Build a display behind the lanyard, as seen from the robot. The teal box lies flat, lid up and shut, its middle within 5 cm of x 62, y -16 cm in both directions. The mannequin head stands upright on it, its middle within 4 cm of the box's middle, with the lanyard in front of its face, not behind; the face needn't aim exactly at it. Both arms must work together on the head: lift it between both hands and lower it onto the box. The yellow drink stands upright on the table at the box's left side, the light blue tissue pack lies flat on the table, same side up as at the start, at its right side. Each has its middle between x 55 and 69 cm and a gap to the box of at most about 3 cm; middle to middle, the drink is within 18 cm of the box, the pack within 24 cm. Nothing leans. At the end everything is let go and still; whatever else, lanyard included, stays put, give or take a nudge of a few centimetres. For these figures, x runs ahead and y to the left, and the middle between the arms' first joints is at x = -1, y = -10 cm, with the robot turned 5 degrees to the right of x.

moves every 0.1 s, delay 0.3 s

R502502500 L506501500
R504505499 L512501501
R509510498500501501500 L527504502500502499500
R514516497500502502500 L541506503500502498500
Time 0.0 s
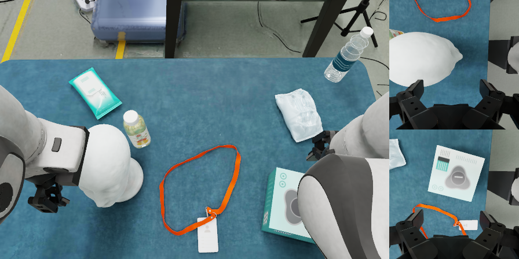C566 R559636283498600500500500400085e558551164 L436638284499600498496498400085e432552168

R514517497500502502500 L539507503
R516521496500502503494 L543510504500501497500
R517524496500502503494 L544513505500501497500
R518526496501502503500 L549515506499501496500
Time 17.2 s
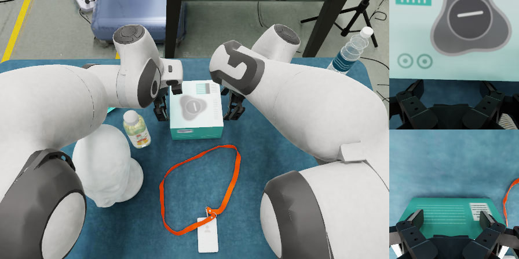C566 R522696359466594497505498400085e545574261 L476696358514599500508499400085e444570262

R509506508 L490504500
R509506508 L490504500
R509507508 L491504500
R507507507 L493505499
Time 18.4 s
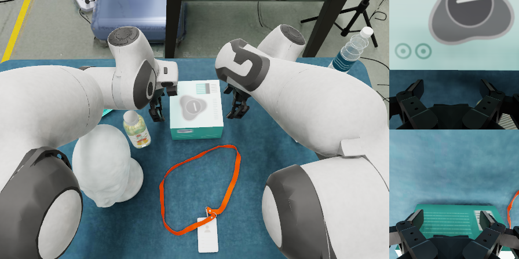C566 R524698361465594497506499400085e546576263 L473697358514599501505500400085e443570262

hold
R501499499
R502499499
R502499499
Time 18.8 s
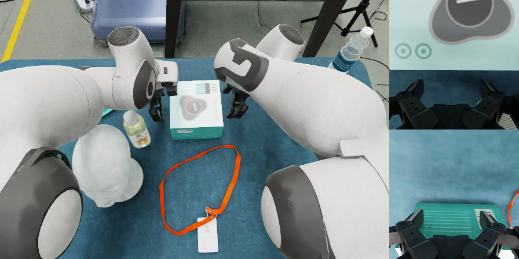C566 R524698361465594497506500400085e546576262 L473697358514599501505500400085e443570262

R502494499 L500495500
R502489499 L499489500
R502475498 L497474501
R503462497 L495459501
R501454493 L490440502499499499500
R500451489 L485427501
R498461483500500500500 L479429500497500498500
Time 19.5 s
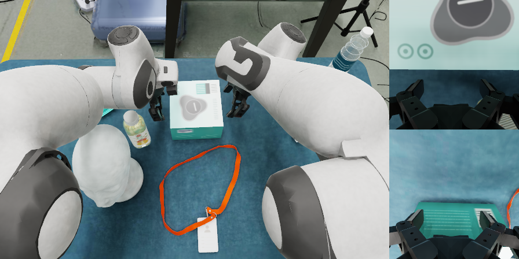C566 R524695362465593498506500400085e546574261 L473695359514599502506502400085e443568260

R496473478 L475435498497500497500
R496483474499500500500 L473445497497500497500
R497491476 L479462495497500497500
R494492474498501500500 L476467493497501497500
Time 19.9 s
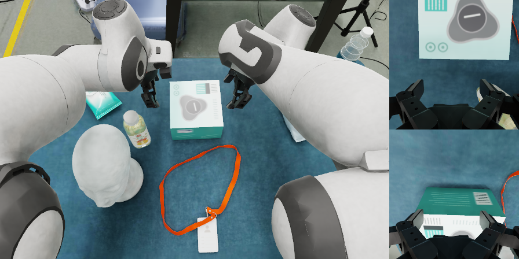C566 R523681362462593499506501400085e547569257 L469675362515599503506503400085e441563254

R490490473 L473469490497501496500
R486488470499501501500 L468466489497501496500
R488489474 L473470489497501497500
R486488473500501502500 L469473485497501496500
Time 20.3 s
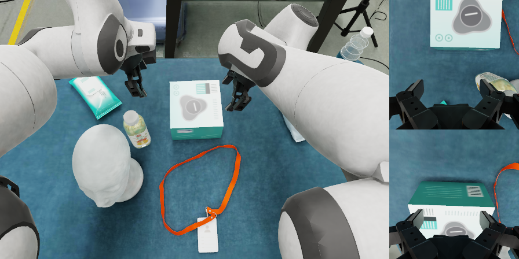C566 R521679357462592498506500400085e547565253 L461665362517598504507503400085e437559250

R484488472 L467476480497501496500
R482488470501502502500 L462478476497501495500
R485491474 L468483476497501496500
R483491474501502501500 L467487471498501496500
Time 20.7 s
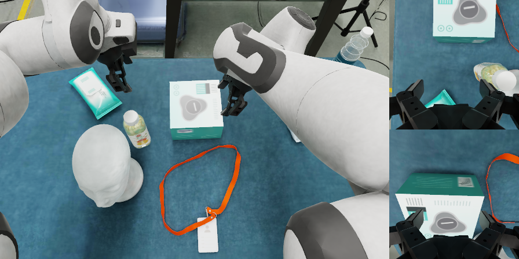C566 R517676351460591496507499400085e547562249 L452658361520598504507502400085e435556246

R483491473502502501500 L467490467498501495500
R480491471502503502500 L464492463498502495500
R484493475502503501500 L469493466497501495500
R483493474502502501500 L469495463497501495500
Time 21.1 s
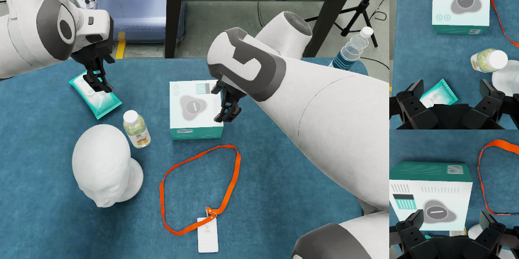C566 R511674345458590495507498400085e547559244 L441655358523597504507502400085e432554242

R483493473 L470498461498501495500
R480492472502502501500 L469500458498502494500
R484493475502502501500 L475500462498502495500
R483493474502502501500 L475501460498501494500
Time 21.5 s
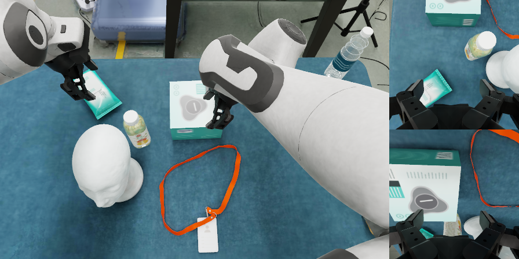C566 R505672339455589495507498400085e547556240 L431655351527596504507502400085e429552238

R482494474502502501500 L476502458498501494500
R480494472502502500500 L475504454498501493500
R483495475503502500500 L480502459499501494500
R482494474503502500500 L481502456499501493500
